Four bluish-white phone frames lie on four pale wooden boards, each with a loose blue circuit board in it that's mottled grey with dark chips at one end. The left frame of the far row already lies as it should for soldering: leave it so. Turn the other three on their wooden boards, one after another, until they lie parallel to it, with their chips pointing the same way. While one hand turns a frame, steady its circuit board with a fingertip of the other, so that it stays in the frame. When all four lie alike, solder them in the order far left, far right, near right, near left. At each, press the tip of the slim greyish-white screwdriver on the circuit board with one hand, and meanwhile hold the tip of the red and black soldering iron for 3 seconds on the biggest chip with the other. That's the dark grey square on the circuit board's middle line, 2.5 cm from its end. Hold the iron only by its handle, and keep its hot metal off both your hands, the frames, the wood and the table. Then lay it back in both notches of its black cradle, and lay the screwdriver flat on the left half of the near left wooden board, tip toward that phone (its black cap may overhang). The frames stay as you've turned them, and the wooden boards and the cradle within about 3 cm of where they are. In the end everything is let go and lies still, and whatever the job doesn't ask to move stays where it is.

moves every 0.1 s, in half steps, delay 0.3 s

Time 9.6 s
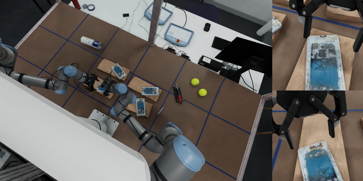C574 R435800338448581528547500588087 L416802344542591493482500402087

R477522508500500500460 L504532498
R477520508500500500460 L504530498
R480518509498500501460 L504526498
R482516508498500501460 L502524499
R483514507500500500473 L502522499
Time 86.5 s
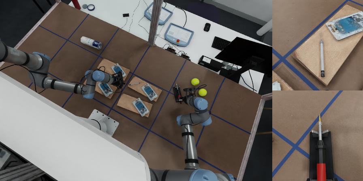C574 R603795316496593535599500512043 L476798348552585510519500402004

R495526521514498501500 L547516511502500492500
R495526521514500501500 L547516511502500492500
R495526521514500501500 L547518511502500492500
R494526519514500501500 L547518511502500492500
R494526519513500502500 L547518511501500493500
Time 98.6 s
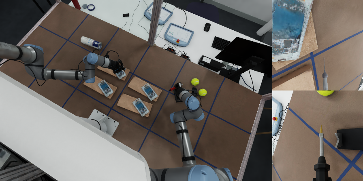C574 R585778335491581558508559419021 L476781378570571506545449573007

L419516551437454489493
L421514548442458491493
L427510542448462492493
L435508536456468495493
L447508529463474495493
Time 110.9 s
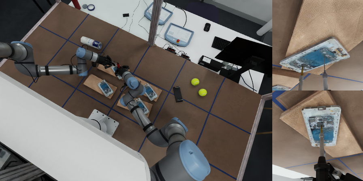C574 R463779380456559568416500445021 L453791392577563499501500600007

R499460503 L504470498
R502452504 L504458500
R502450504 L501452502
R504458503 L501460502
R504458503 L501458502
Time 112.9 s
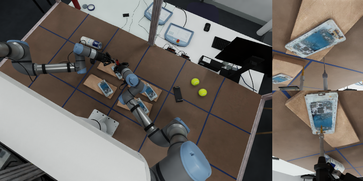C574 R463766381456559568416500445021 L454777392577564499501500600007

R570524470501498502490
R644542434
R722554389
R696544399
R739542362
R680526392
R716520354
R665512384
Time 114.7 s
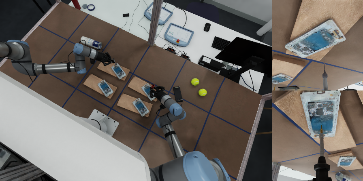C574 R535773332455559568417500445021 L454777392577564499501500600007

hold
hold
hold
hold
R497502504
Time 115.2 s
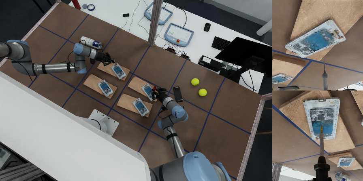C574 R538773329455559568417500445021 L454777392577564499501500600007

R497502504
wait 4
L518504495
L566518475
L637534443
L714550399
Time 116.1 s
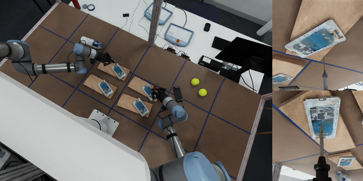C574 R538773330455558568417500445021 L454777392577564499501500600007

L689542408
L734544369
L676530397
L715528355
L663518385
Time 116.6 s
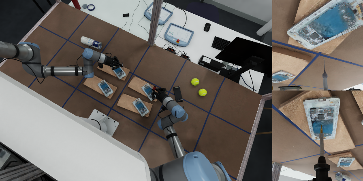C574 R537773329455559568417500445021 L471781385577564499501500600007

L697512344
L711502318
L669498350
L661490345
L623488375
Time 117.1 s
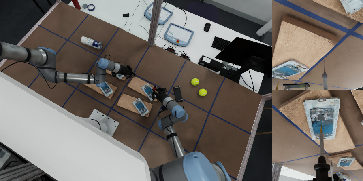C574 R538773329455559567417500445021 L503786364577564499501500600007

L586490412
L553494443
L528496468
L513500486
L506500494
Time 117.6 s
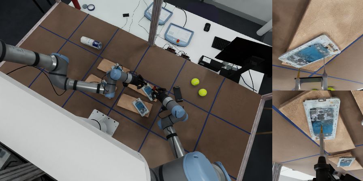C574 R538773329455559567417500445021 L526785343577564499501500600007

hold
L496500505
L494500506
L494500506
L494500506
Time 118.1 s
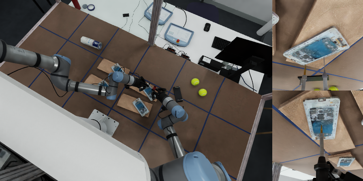C574 R537773329455559567417500445021 L529785340577564499501500600007

L494502506
L497500506
L500500504
hold
hold
hold
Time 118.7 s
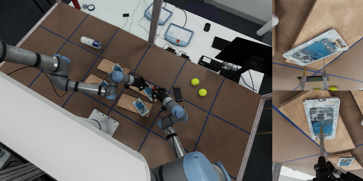C574 R537773329455559567417500445021 L528785340577564499501500600007

hold
hold
L503498496
hold
hold
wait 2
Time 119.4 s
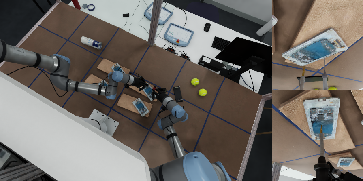C574 R537773329455559567417500445021 L528785341577564499501500600007

hold
R500506500 L499508498
R500512500 L500512500
R498516501 L500518500
R498520501 L501520502
R497522499497500499490 L503520501
R496522497 L503520501
R496520497 L503518501
R496520497 L501516502
R496518497 L499514503
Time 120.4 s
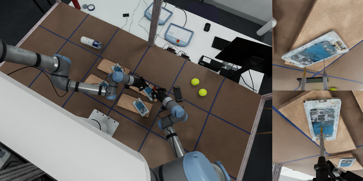C574 R538774330455559568416500445021 L528787340577564499501500600007

R498516496 L498512501
R498514496 L496512502
R500512496 L496510502
R500512496 L496510502
R500512496 L496510500
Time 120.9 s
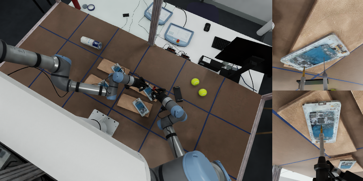C574 R537776330456559567416500445021 L529789341577564499501500600007

R500512496 L496510500
R500512496 L494510501
R500510496 L495510503
R502510495 L495508503
R502510495 L495508503
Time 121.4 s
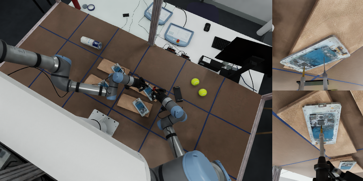C574 R538778329456559567416500445021 L528790340577564499501500600007

R501512493 L495508503
R501512493 L495506503
R501512493 L495506503
R502510495 L496506502
R500508496 L496506502
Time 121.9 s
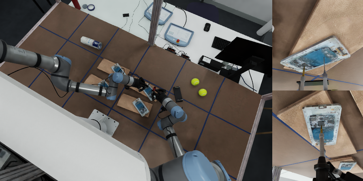C574 R538778329456559567416500445021 L528790340577564499502500600007

R500506496 L496506502
R500506496 L496506502
R498506496 L498506501
R499506498 L498504501
R499506498 L498504501
R501506497 L498504501
R501506497 L498504501
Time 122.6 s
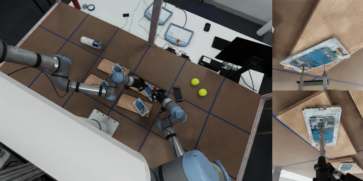C574 R538779329456559567416500445021 L528790340577563499502500600007

R502504499 L498504501
R502504499 L498504501
R502504499 L498504501
R502504499 L498504501
R502504499 L498504501
R502504499 L498504501
R502504499 L498504501
R502504499 L498504501
R502504499 L498504501
R502504499 L498504501
R502504499 L498504501
R502504499 L498504501
R502504499 L498504501
R502504499 L498504501
R502504499 L498504501
R502504499 L498504501
R502504499 L498504501
R502504499 L498504501
R502504499 L498504501
R502504499 L498504501
R502504499 L498504501
R502504499 L498504501
R502504499 L498504501
R502504499 L498504501
R502504499 L498504501
R502504499 L498504501
R502504499 L498504501
R502504499 L498504501
R502504499 L498504501
R502504499 L498504501
R502504499 L498504501
R502504499 L498504501
R502504499 L498504501
R499498503 L498502501
R497492504 L500502500
R497486504 L503496501
R497482504 L504492500
R499470503 L504484500
R500458504 L504476500
R500450504 L504468500
R500444504 L504462503
R502444504 L505460504
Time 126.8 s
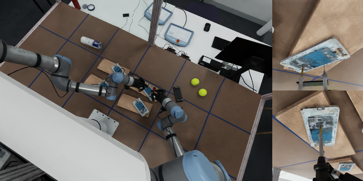C574 R537778328455560567417499445021 L528790340577564499501500600007

R502456504 L504468503
R502468504 L504476503
R502478504 L504482503
R500484504 L504488503
R500488504 L504490503
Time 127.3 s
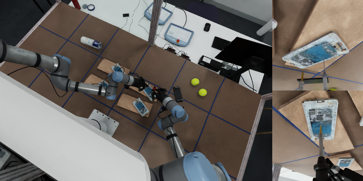C574 R537772328456560567417500445021 L528787340577564499501500600007

R500490504 L504492503
R501494502 L504494503
L503496501
hold
hold
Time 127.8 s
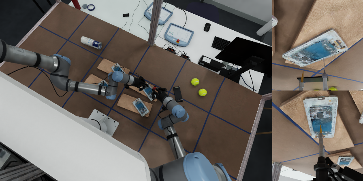C574 R537770329456560567417500445021 L528785340577564499501500600007

hold
hold
hold
hold
hold
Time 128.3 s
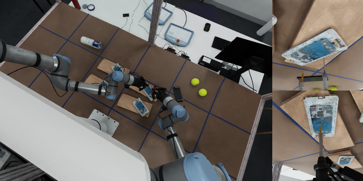C574 R538769329456559567417500445021 L528785341577564499501500600007

L487506477500502500493
L460510419500510500493
L423512348500520500493
L386510289501528502493
L401506319501524502493
L390498316501526502493
L405494351500522500493
L428494394500516500493
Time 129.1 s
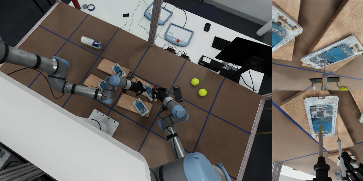C574 R538770329456559567417500445021 L522785326577564494508500600007

L451496431500510500493
L473498463
L485500481
L491502491
L495502496
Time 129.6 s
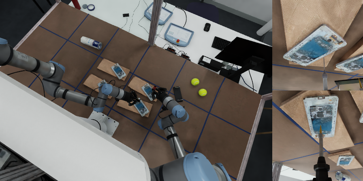C574 R538770329456559567417500445021 L510785306576564486518500598007

L496502497
hold
hold
R487506484
R458520441
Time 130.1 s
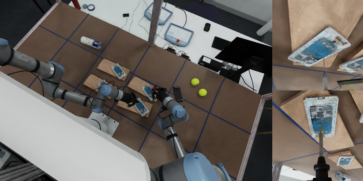C574 R538770329456559567417500445021 L508785304576564486519500598007

R422532383
R392532329
R380522294
R389504294
R413490329
R444484382
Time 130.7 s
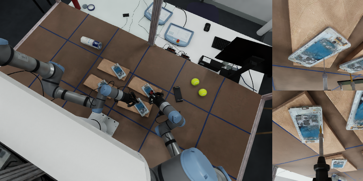C574 R532773320456560567416500445021 L508785304576564486519500598007

R469486430
R483490464
R491494484
R496496493
R498496496
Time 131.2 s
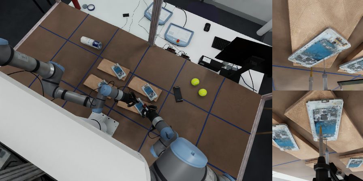C574 R518774294456560567417500445021 L508785304576564486519500598007

R499496498
hold
hold
hold
hold
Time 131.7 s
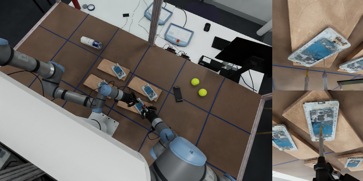C574 R517773292456559567417500445021 L508785304576564486519500598007

hold
R498508501 L500508500
R496512502 L500512500
R496518502 L501518502
R496522502 L501520502
R496522500 L503520501
R496520500 L502520499
R496520500 L502518499
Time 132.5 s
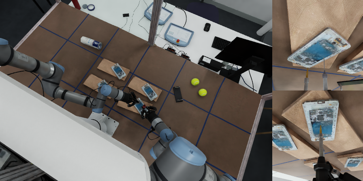C574 R517773293455559567417500445021 L508786304576564486519500598007

R496518500 L502516499
R497516499 L499514498
R499514498 L496514497
R501512497 L496512497
R501510497 L496512497
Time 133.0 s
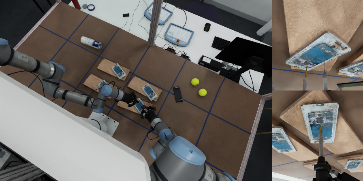C574 R516776293455559567417500445021 L509788304576564486519500598007

R501510497 L495512498
R502510499 L495512498
R504510498 L495512498
R504510498 L493512499
R503510496 L493512499
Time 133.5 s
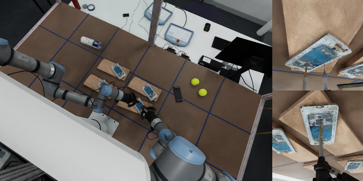C574 R516777292455559567417500445021 L508789304576564486519500598007

R503510496 L493510499
R503510496 L495508498
R503510496 L495508498
R503510496 L496508497
R503510496 L496508497
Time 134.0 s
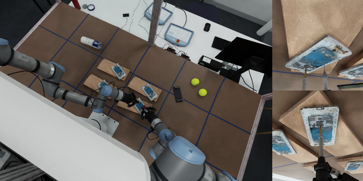C574 R517778292455559567417500445021 L508790305576564486519500598007

R503508496 L496508497
R502506499 L497506499
R502506499 L497506499
R502506499 L497506499
R502506499 L497506499
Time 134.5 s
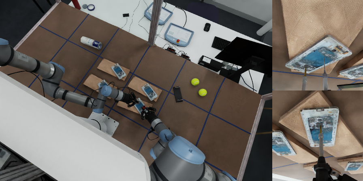C574 R517779292455559567417500445021 L508790304576563486519500598007

R502506499 L497506499
R502506499 L497506499
R502506499 L497506499
R502506499 L497506499
R502506499 L497506499
R502506499 L497506499
R502506499 L497506499
R502506499 L497504499
R502506499 L497504499
R502506499 L497504499
R502506499 L497504499
R502506499 L498504501
R502506499 L498504501
R502506499 L498506501
R502506499 L498506501
R502506499 L497506499
R502506499 L498504501
R502506499 L498504501
R502506499 L498504501
R502506499 L498504501
R502506499 L498504501
R502506499 L498504501
R502506499 L498504501
R502506499 L498504501
R502506499 L498504501
R502506499 L498504501
R502506499 L498504501
R502506499 L498504501
R502506499 L498504501
R502506499 L498504501
R501506497 L498504501
R501506497 L498504501
R501506497 L498504501
R501506497 L498504501
R502506499 L498504501
R502506499 L498504501
R500500500 L498504501
R497492504 L498502501
R497486504 L500498500
R497482504 L503494501
R497470504 L503482501
R499462503 L503470501
R501456502 L503458501
R501454502 L504448503
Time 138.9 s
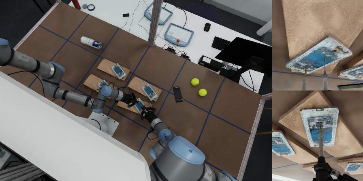C574 R517778292456560567417500445021 L508791304576564486519500598007

R501452502 L504446503
R501456502 L504452503
R501456502 L504452503
R501456502 L502450504
R500454500 L502448504
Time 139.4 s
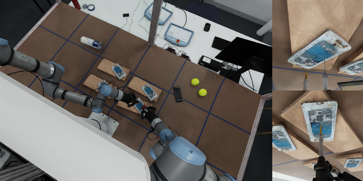C574 R517773292456560567417500445021 L508786304575564486519500598007

R500452500 L502446504
R500450500 L502444504
R501456502 L502452504
R501468502 L502464504
R501478502 L502474504
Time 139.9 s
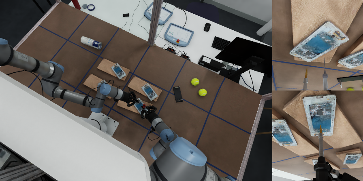C574 R517767292456560567417500445021 L508780304575564486519500598007

R501486502 L502484504
R501490502 L502488504
R501494502 L502492504
R501494502 L502492504
L502494504
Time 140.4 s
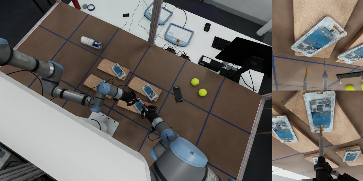C574 R517763292456560567417500445021 L508775304575564486519500598007

L501496502
hold
hold
hold
hold
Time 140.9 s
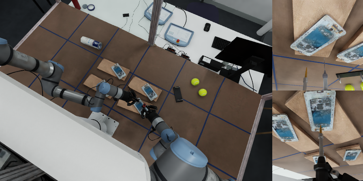C574 R517762292456559567417500445021 L508774304576564486519500598007

L489506506
L460522527500498500493
L415542558500494500493
L359560593500492500493
L304572626500488500493
L332558606500490500493
L300552621500488500493
L270542631500486500493
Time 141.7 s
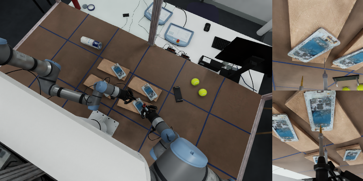C574 R517762292456559567417500445021 L499778310576564487517500599007

L312528606500488500493
L283518617500486500493
L270502617500486500493
L316496592500490500493
L306484591500488500493
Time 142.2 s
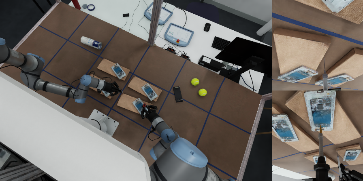C574 R517762292456559567416500445021 L469786328576564492511500599007

L314472581500490500493
L327466575500490500493
L359468559500492500493
L403476540500494500493
L442484523
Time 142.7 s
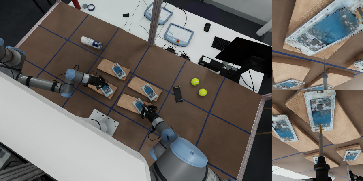C574 R517762292456559567417500445021 L439785343577564497505500600007

L470492512
L487496505
L495498503
hold
hold
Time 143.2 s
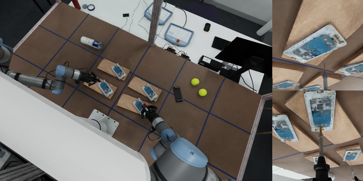C574 R517762292456559567417500445021 L425782349577564499502500600007

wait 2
R492506507
R468520525
R431540554499498498490
R383562587499496498490
R332574617499494498490
R283576644499492498490
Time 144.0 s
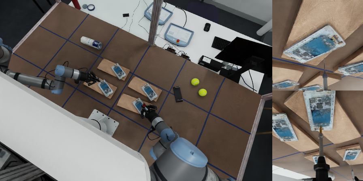C574 R515762293455559567417500445021 L424782349577564499501500600007

R318558618500494500490
R287546628500494500490
R262530631500494500490
R306520604
R280504610500494500490
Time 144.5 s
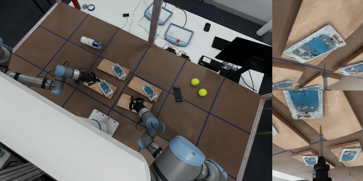C574 R492772310454560566418500442021 L425782349577564499501500600007

R269488606500494500490
R315486583
R313474580499494498490
R333470569
R362472555
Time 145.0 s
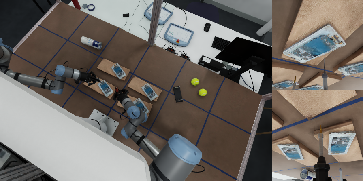C574 R463775326452559565420500440021 L425782349577564499501500600007

R402478538
R439486522
R467494511
R484498504
R494500501
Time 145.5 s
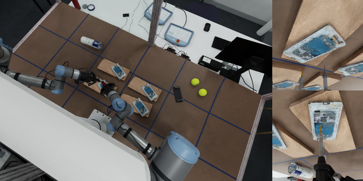C574 R436771337451560563421500438021 L425782349577564499501500600007

hold
hold
hold
hold
R502510499 L500508500
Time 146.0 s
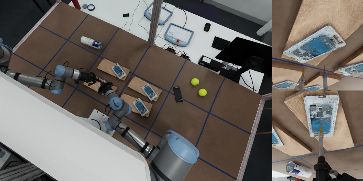C574 R433770338451560563421500438021 L424782349577564499501500600007

R502516499 L502516499
R500524500 L502524499
R500526500501500502490 L503528501
R501526502 L504530500
R499524503 L503528501
R499522503 L502526499
R498520501 L502524499
R498516501 L502522499
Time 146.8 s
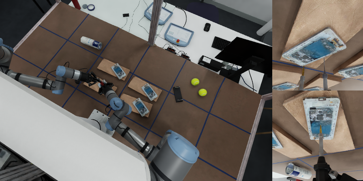C574 R433773338451560563421500438021 L425785349577564499501500600007

R498514501 L504520498
R498512501 L504518498
R498510501 L502516499
R500508500 L500514500
R500508500 L497512499
